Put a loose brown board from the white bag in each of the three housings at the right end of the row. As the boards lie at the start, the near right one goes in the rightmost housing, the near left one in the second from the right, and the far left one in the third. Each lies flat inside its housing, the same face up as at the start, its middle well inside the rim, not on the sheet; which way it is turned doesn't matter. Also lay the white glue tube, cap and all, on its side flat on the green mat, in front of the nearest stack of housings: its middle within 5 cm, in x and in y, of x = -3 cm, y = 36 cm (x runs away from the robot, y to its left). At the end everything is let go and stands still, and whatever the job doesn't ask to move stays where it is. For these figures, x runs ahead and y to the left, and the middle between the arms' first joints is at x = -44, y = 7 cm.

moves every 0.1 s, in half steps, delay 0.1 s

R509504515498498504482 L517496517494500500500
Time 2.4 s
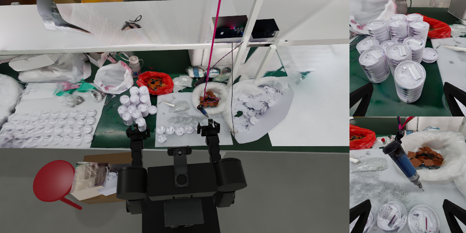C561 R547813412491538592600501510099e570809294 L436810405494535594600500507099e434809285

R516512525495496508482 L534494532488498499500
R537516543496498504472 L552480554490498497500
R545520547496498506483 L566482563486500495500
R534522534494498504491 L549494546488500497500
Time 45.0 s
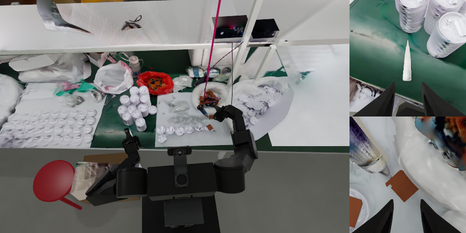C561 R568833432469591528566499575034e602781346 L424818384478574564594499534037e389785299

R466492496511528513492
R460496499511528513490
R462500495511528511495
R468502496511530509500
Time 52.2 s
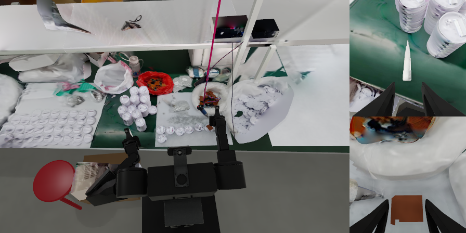C561 R566837431499578563600500502050e580803324 L424818384478574564594499534037e389785299

R500490500508500501500
R500490504
R500494504
R500502502
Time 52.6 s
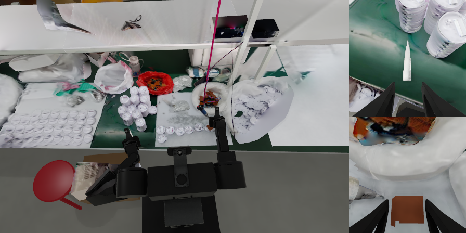C561 R566837431498575566600500503050e580804322 L424818384478574564594499534037e389785299

R500502500
R500504498
R500504498
R500504498
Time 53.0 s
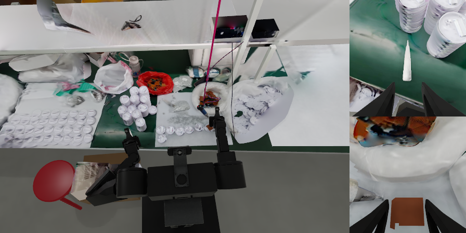C561 R566837432498574567600500503050e580804322 L424818384478574564594499534037e389785299

R500504498
R500504496
R500504496
R500504498
R500504498
R500504498
R500504496500502502496
R500504496
R500504496500500502494
R500504496
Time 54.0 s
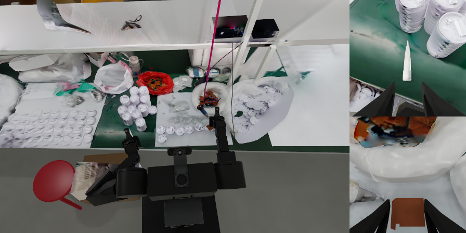C561 R566837432498573568600500503046e580804322 L424818384478574564594499534037e389785299

R500504494
R502504494
R500502496
R500504494
R500504494
R500504496
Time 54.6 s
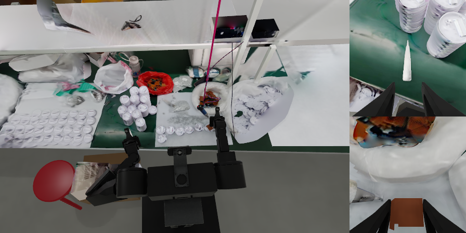C561 R566837432498573568600501503043e580804322 L424818384478574564594499534037e389785299

R500502496
R500502496
R500502496
R500502496498500500493
R500502496498500500493
hold
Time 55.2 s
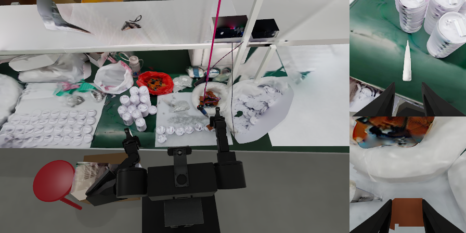C561 R567837432498573568600501502040e580804322 L424818384478574564594499534037e389785299

hold
hold
R500502498500500500507
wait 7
R500494498
R500488498
R500484498
R502480502
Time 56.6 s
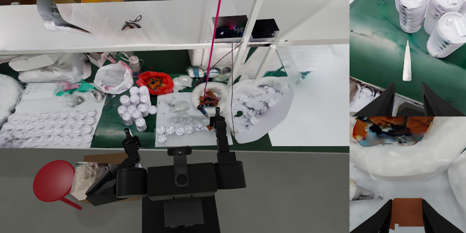C561 R566837431498574567600501502040e580804321 L424818384478574564594499534037e389785299

R502480506
R501480508
R501482508
R501482508
R501482508
R503482508
R501482508
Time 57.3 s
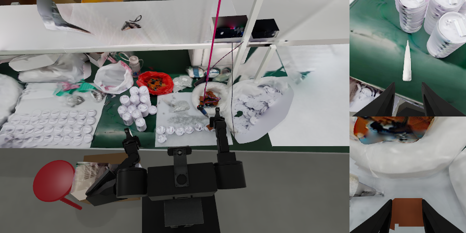C561 R566837430497575566600501503040e580804321 L424818384478574564594499534037e389785299

R501482508
R501486508
R504490506
R502492506
